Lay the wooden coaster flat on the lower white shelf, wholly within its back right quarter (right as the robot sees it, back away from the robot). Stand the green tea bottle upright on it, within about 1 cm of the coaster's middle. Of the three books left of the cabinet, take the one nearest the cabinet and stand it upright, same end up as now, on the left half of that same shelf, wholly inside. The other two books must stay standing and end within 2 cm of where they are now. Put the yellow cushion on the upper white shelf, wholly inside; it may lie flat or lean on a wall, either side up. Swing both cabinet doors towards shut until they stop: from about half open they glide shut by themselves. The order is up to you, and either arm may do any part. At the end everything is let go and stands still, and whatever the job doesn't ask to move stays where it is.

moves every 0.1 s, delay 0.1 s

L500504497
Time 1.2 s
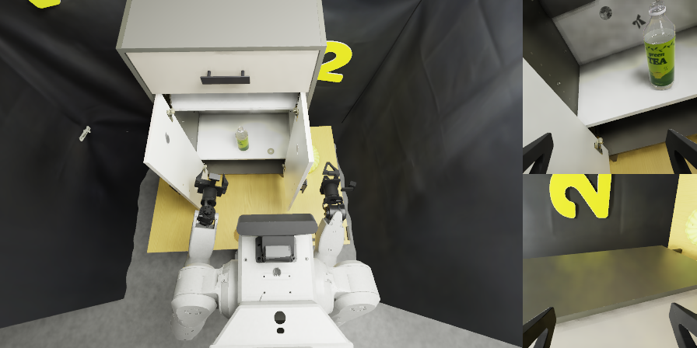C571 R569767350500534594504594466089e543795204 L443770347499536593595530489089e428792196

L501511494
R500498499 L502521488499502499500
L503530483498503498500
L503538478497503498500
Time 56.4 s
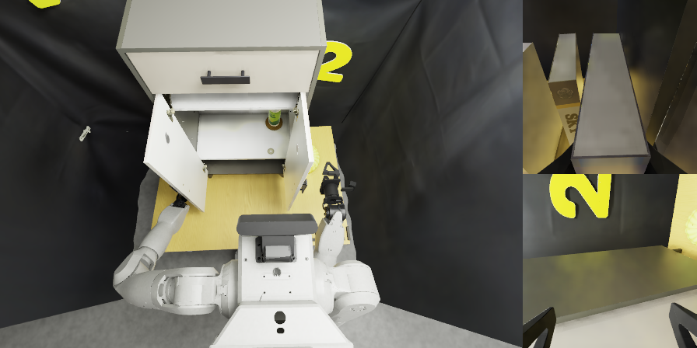C571 R569767350500534594504594466089e543795204 L393847374506528596600499494035e376768234

L499498501
L499498501
L499498501
hold
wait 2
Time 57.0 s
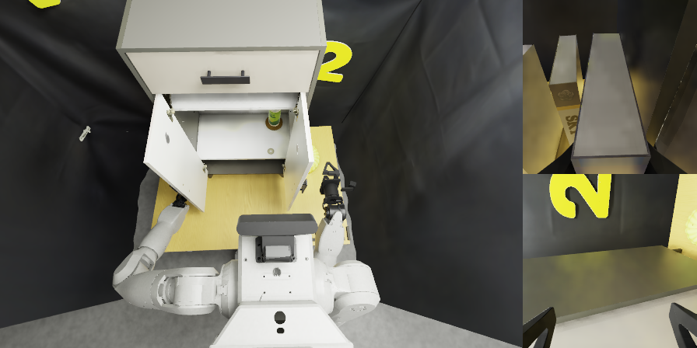C571 R569767350500534594504594466089e543795204 L393847374506527596600499494035e376769234

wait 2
Le509509492
Le518519485
L501504497e525524481
L508513492e528526480
L509514491497502499490e532527480
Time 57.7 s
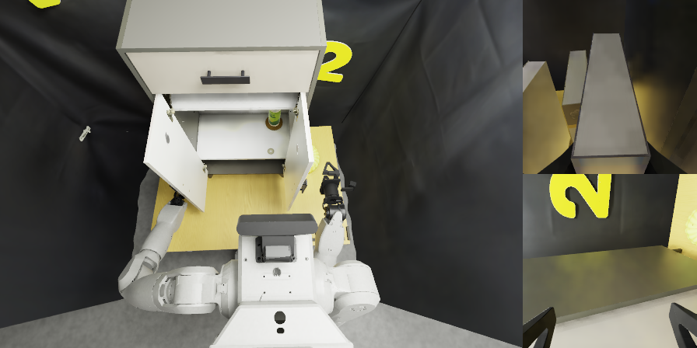C571 R569767350500534594504594466089e543795204 L391843377505525597600500495035e381773231

L500508493e535527480
L492500498e536526482
L489496501e538526485
L493499499e540525487
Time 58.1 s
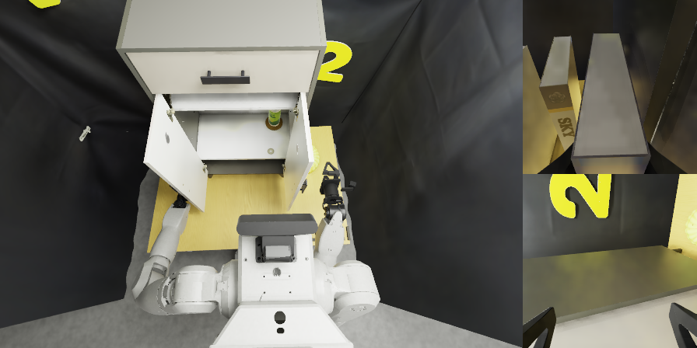C571 R569767350500534594504594466089e543795204 L394846375506526596600499494035e392782226

L500505495e544526487
L502509492e547525489
L500507493e547524492
L495501497e547522496
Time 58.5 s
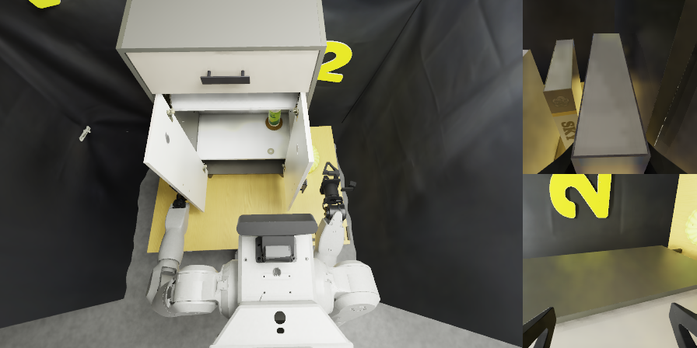C571 R569767350500534594504594466089e543795204 L395846375507527596600499493035e404789223

L492498499
L492499499
L496500499
L497500499
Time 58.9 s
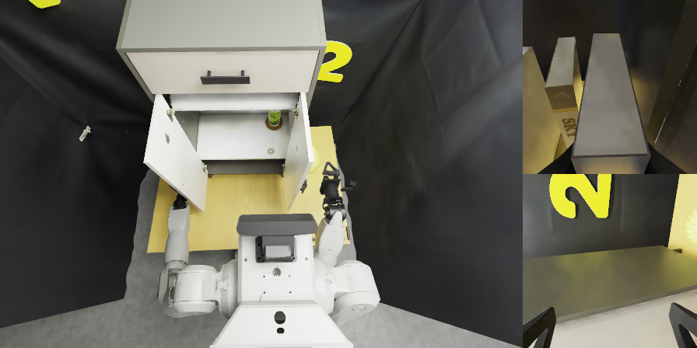C571 R569767350500534594504594466089e543795204 L394846375506527596600499494035e412793223

L498500499
hold
hold
hold
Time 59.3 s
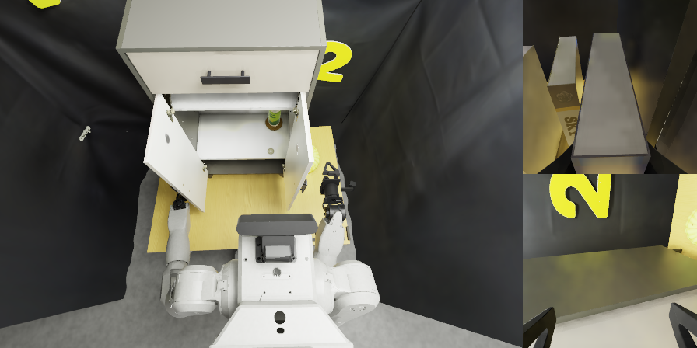C571 R569767350500534594504594466089e543795204 L394847374506527596600499494035e414793223

L497499500
L498499500
hold
hold
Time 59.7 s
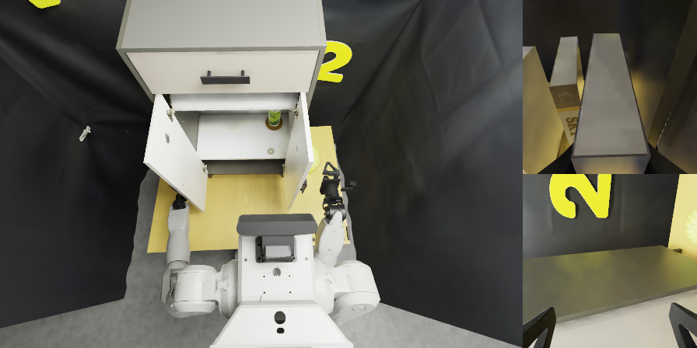C571 R569767350500534594504594466089e543795204 L393846374506527596600499494035e414794222

hold
L500500495
L500499491
L498497477501500501490
L495497465
L495497459
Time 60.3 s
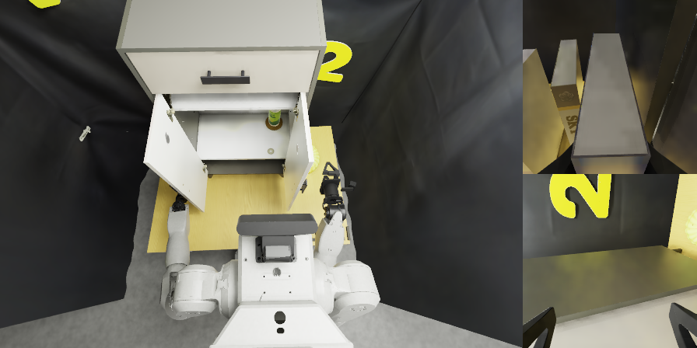C571 R569767350500534594504594466089e543795204 L393844370506526596600500494035e414793218

L496502468
L495503468500500500490
L494495468
L491490464503501500490
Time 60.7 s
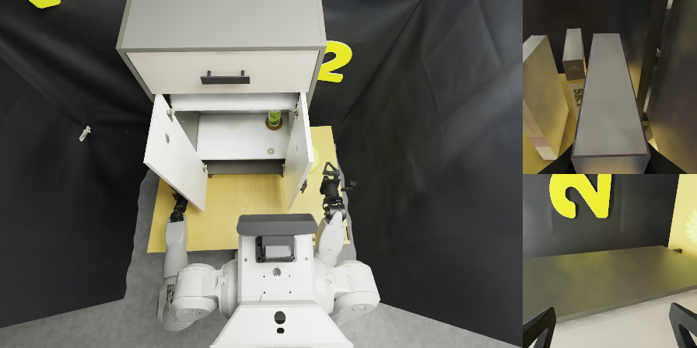C571 R569767350500534594504594466089e543795204 L392844357506526596600500493035e414790206

L493497470
L493501469
L491497467499501500490
L488493463500502500490
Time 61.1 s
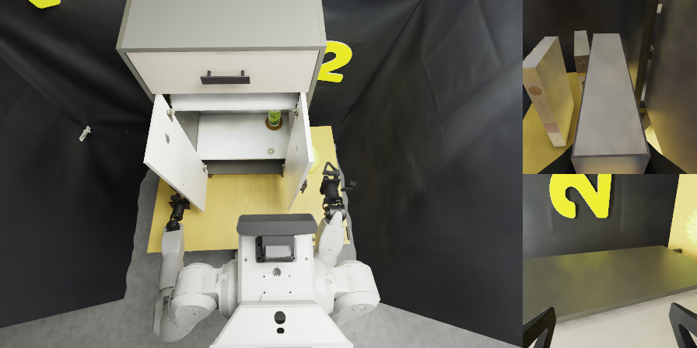C571 R569767350500534594504594466089e543795204 L390842345507525597600500492035e413786196

L488497472
L489499471500502500490
L490497468500503500490
L488494463501503500490
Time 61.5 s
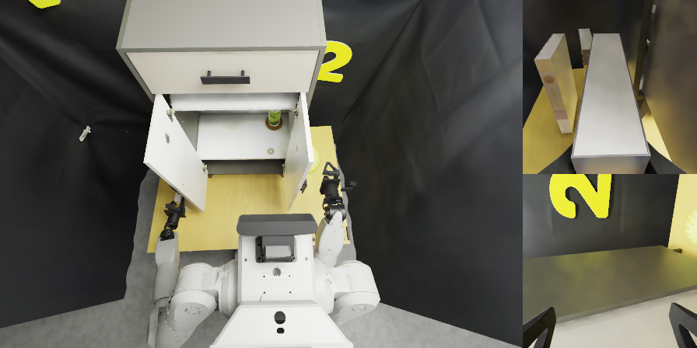C571 R569767350500534594504594466089e543795204 L387839334511524596599500489035e411781187

L488498472
L490501469499502500490
L495497467499505500490
L491494461500506500490
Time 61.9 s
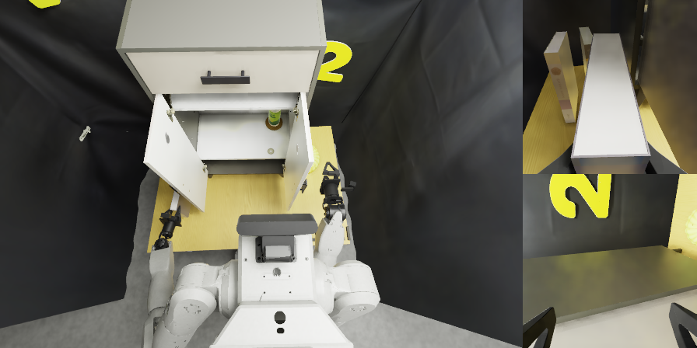C571 R569767350500534594504594466089e543795204 L384838323515524596599500485035e409776179

L489497471e504490483
L491501470499503500490e509493484
L497501466499504499490
L499500459500506499490
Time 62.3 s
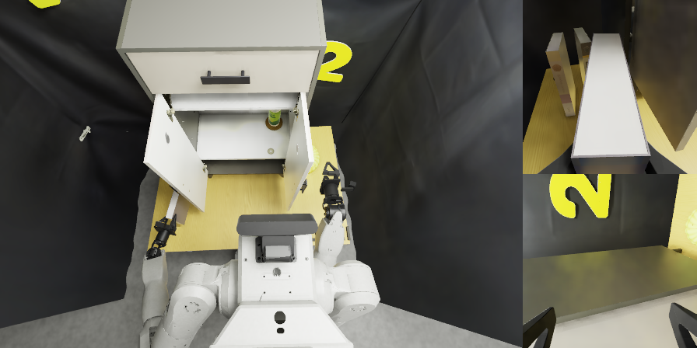C571 R569767350500534594504594466089e543795204 L381835312522523595597501478035e409771173

L494502467499503500490
L492502468498503500490e513496486
L494499466499505499490e518499487
L495496462501505499490
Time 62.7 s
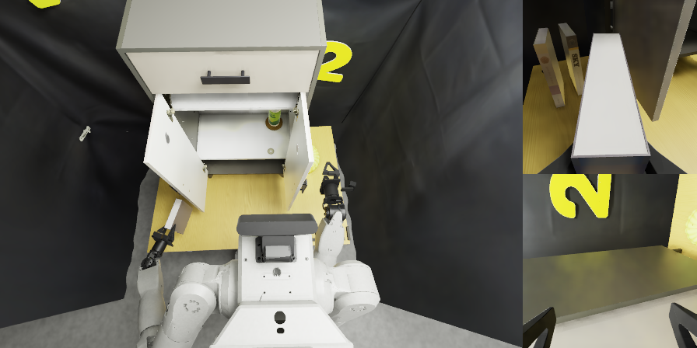C571 R569767350500534594504594466089e543795204 L381834297532524592594502467035e411766166

L498503469499503498490
L501502470498504499490e517499489
L500497471499503499490e524503490
L505489476500502498490
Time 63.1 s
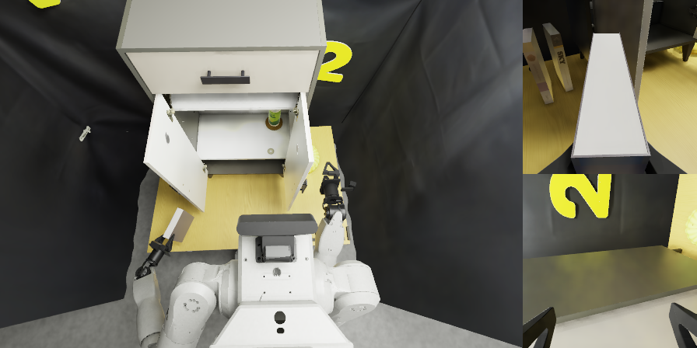C571 R569767350500534594504594466089e543795204 L381833287538525589592502460035e416765162

L516488479500503498490
L524483484499505499490e529501488
L523481487499503499490e539506490
L530477494499500497490e545507490
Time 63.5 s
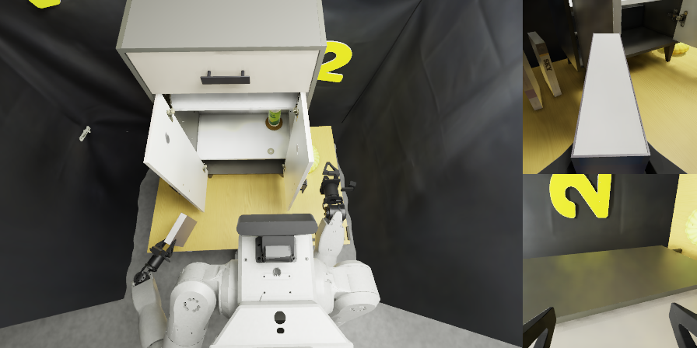C571 R569767350500534594504594466089e543795204 L387827280544526586589503454035e423764158

L542472502501501496490
L544469508500502497490
L541467511e541505496
L538466516e549512502
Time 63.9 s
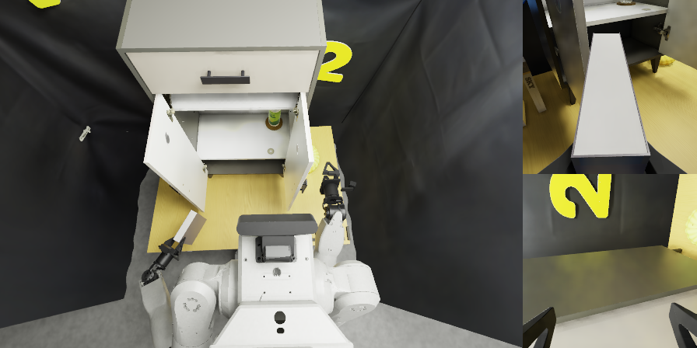C571 R569767350500534594504594466089e543795204 L403816283548524584587502450035e438765155

L540466520500496498490e554514506
L543461530502495496490
L538460532502495496490
L527463534500494498490
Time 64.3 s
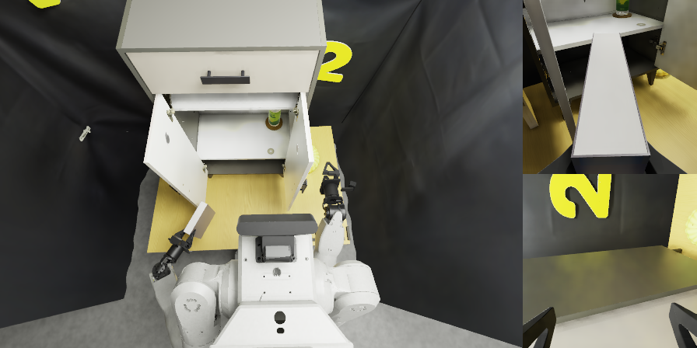C571 R569767350500534594504594466089e543795204 L418803292545525586588501453035e453769157

L524464536500493499490e521515516
L524463541501493498490e519520522
L524462544502492497490
L522461545501492497490
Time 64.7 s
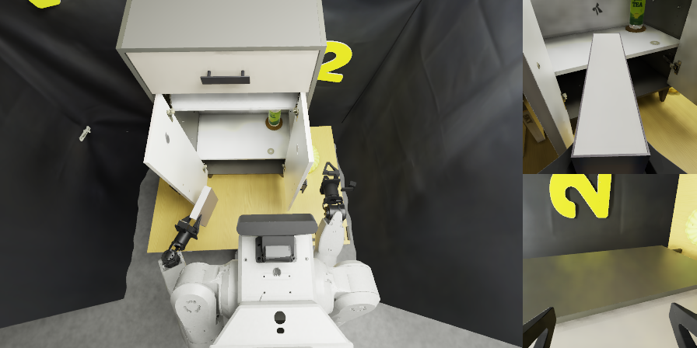C571 R569767350500534594504594466089e543795204 L426790307536526590593502463035e459775163

L520461546501491498490
L518463546502492499490e489523531
L519465546502493498490e482523534
L517473539501496499490
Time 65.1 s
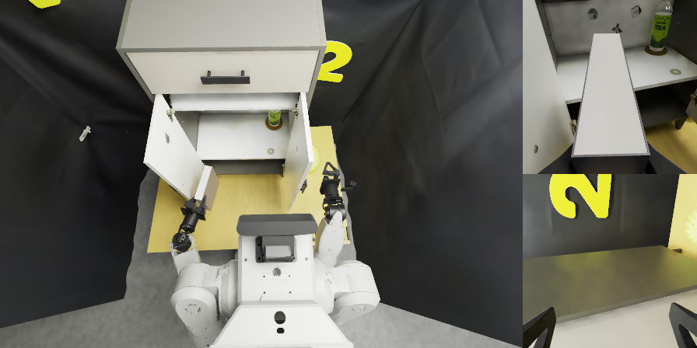C571 R569767350500534594504594466089e543795204 L432776325523525594597501476035e460784175

L512478536501496500490
L510481534501496499490e490518535
L511484534501497499490e486517536
L512487536501498499490
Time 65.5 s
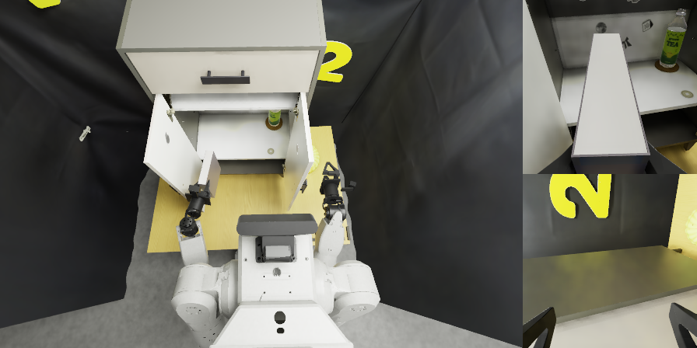C571 R569767350500534594504594466089e543795204 L436768339517525595598501482035e455792189

L509490536500497500490
L507493538501497499490e494514542
L507495538e492511541
L507499538500499500490
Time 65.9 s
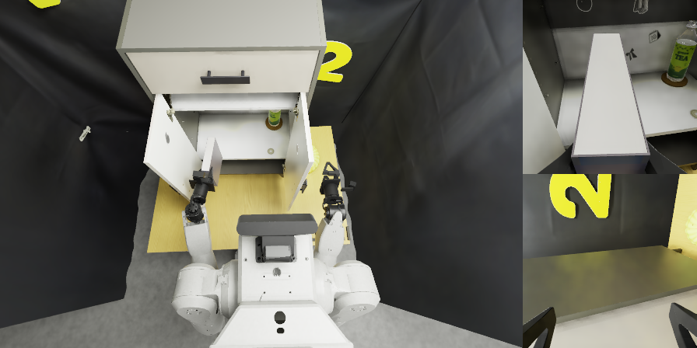C571 R569767350500534594504594466089e543795204 L439765353513524596599501486035e452797204

L505500539
L504499539501498500490
L506500539
L505500527e494503526
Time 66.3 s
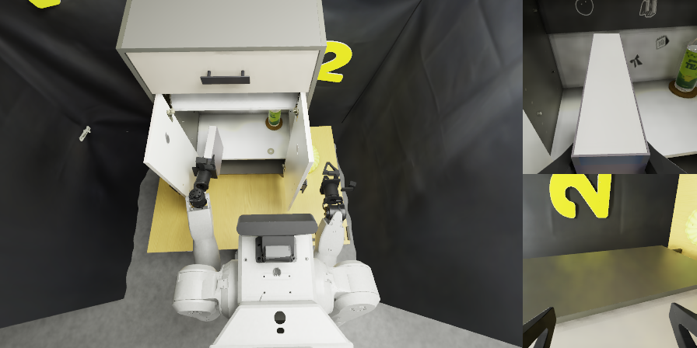C571 R569767350500534594504594466089e543795204 L440765368511524596599501488035e451800219

L504500528500499500490e493502526
L505501532
L504502539500498500490
L505498528
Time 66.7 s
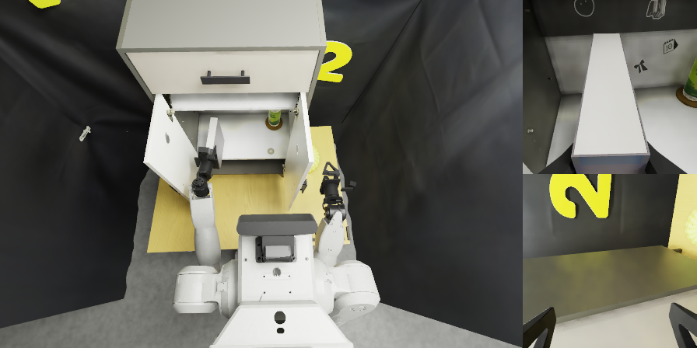C571 R569767350500534594504594466089e543795204 L440767379510525596599501490035e449801230

L505498528
L506500533500499500490
L505501538
L506497528e498497526
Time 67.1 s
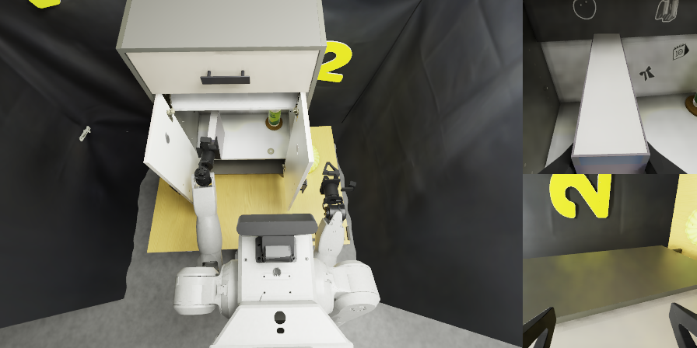C571 R569767350500534594504594466089e543795204 L441768391508526596600501492035e450801241

L506498523e496497520
L505503521501500500490
L502504517
L502504512
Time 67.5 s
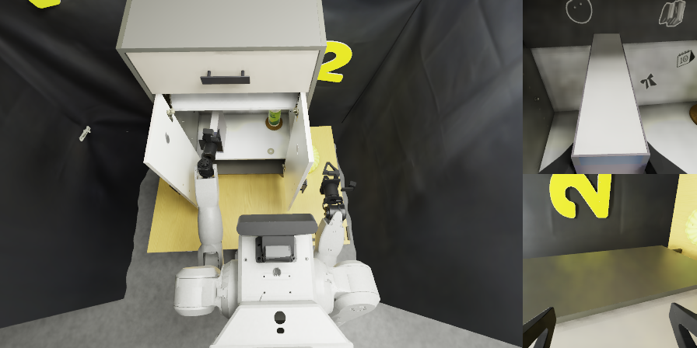C571 R569767350500534594504594466089e543795204 L442769400508525596600501492035e450800249

L504505509
L504506507
L503507506
L504505505
